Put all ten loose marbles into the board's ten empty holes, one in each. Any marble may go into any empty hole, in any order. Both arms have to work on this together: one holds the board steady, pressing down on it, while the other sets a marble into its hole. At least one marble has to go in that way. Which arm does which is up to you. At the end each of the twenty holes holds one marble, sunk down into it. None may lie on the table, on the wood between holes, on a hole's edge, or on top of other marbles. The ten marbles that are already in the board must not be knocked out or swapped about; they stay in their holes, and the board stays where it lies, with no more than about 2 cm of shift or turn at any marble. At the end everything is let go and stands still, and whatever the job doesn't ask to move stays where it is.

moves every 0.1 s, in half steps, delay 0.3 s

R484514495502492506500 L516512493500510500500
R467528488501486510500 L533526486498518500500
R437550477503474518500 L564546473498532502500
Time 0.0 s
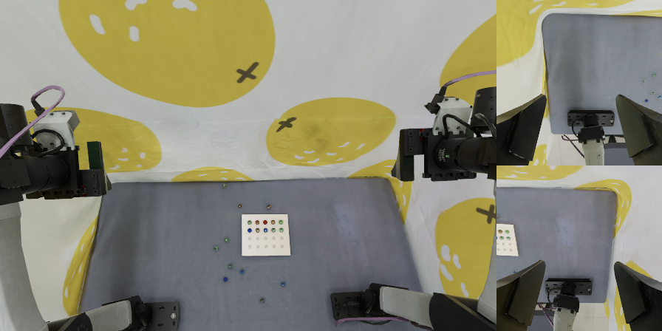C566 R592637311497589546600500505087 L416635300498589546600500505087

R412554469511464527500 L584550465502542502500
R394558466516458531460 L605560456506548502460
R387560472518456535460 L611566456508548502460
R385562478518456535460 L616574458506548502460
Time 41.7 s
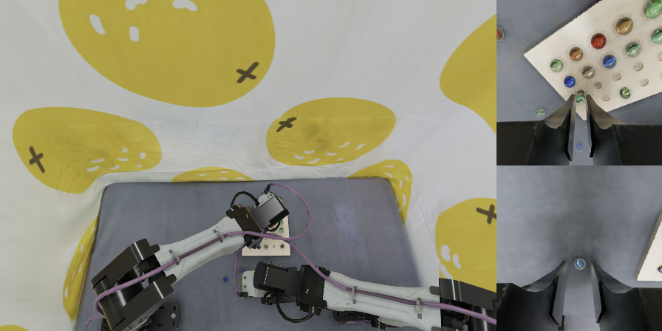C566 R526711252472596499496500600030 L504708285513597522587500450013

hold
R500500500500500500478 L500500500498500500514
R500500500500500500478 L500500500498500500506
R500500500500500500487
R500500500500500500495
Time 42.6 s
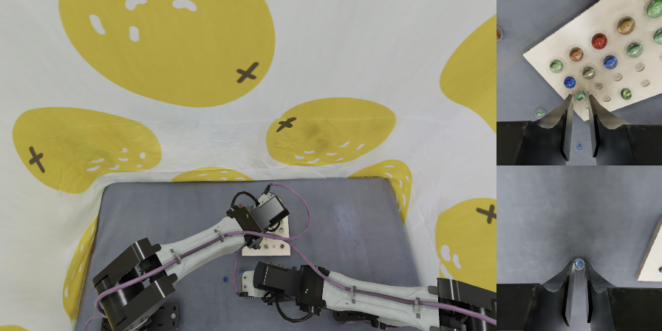C566 R526711252473596499496500600013 L504708285512597522587500450019

R500476500501500512490 L502472500504502494500
R498454500503500518490 L502452502506502492500
R494432502505500520490 L502430506507500490500
R475422523505506526490 L492418540506512492500
R464422544502512528490 L486414575506526494500
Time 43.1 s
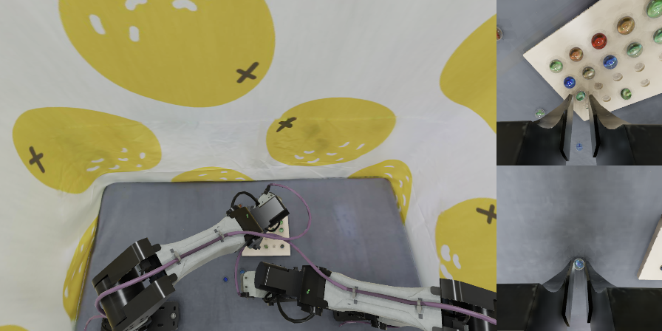C566 R527710252470596499496500600013 L504708285513597522587500450019

R442432569502522540490 L474436611506544496512
R425440582505526552490 L459464624506558500512
R411452583505524556490 L458510606502566506508
R401458587507520558490 L465542584499568510500
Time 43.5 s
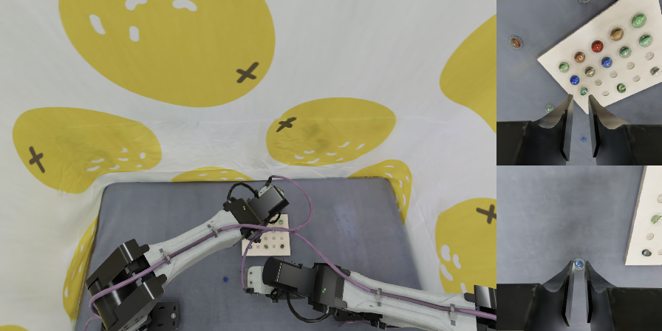C566 R526702257463593504504498600013 L504698294519595524583498445022

R401476587505514546490 L479550549498556508500
R403494585502508532490 L492540530500542504500
R418504564501500524490 L501522516504528498500
R423494550505496524490 L505510516506518496500
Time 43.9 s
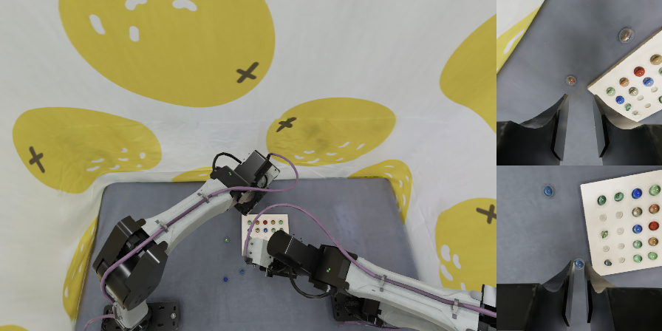C566 R519699269448585512518497598013 L498702309521596519569500428030

R434480534509494527490 L505504516506512494500
R443476525509494525490 L501504512504508496500
R451472521509496523490 L498506508502506498500
R457474518507496520490 L496506508
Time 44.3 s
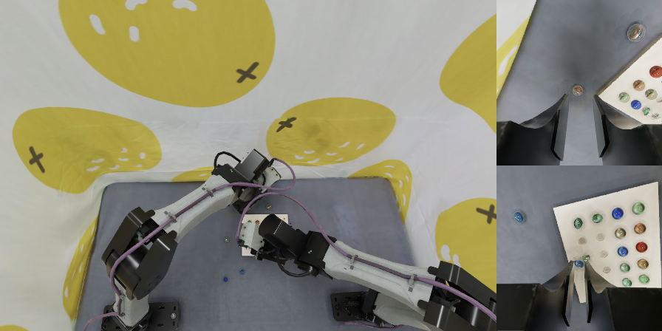C566 R514706276448585512522500597013 L497706310521596516560500420030

R461474516505496518490 L496506506
R463476514505496516490 L496506506
R467476512503496516490 L496506506
R467476512503496516490 L496506504
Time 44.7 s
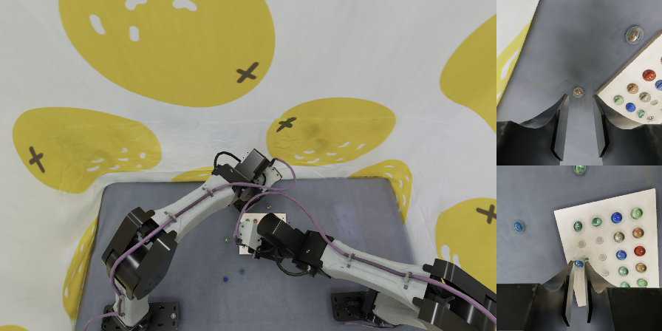C566 R511706278445582513522499598013 L498706311522596516559500419030

R471478512503496514490 L498504502
R477480511503498510490
R484484507504498506490
R490490505
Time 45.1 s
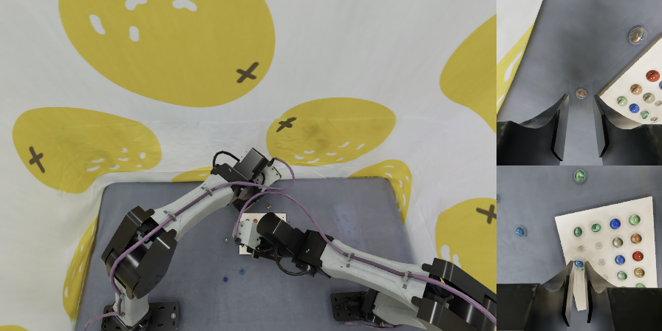C566 R509705278442580513521499598013 L497706311523596516558500418030

R496496502
hold
hold
hold
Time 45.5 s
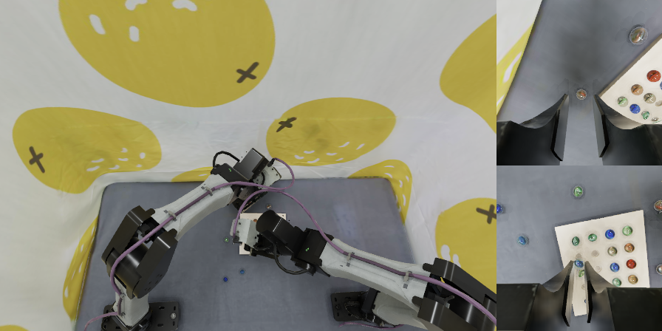C566 R507703279439578514520498598013 L497706311523596516557500418030

R500508500498500498490 L498504498
R500514500496500496490 L496508496
R500520500496500494490 L496512496498498502500
R500522500496500494490 L496512498496498502500
R500520500496500494490 L498510500
R500518500496500494490 L498510500
R500512500 L500504502498498502500
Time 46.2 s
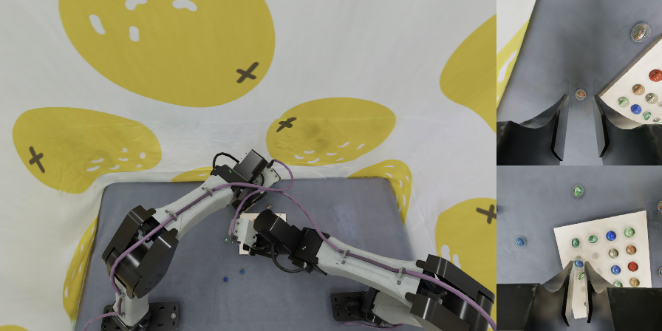C566 R506706280441580512520499598013 L497708311522596515557500418030

R500510498 L500504502
R502508498
R502506498 L502496502
R502504498 L502492504
